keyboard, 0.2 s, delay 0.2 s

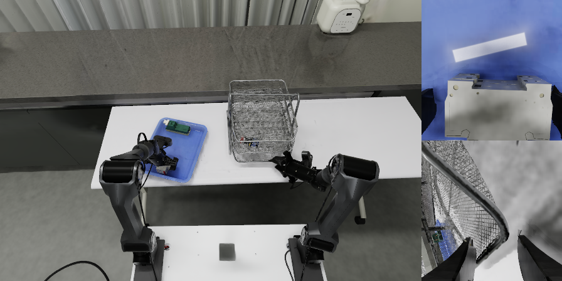R 270 917 508, -55 52 65, 29 85 -43, 37. L -230 934 514, 6 97 22, 97 0 -26, 99. Camera 956, -2 83 56, 100 2 0

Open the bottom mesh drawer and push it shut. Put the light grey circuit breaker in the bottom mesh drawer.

R> x1
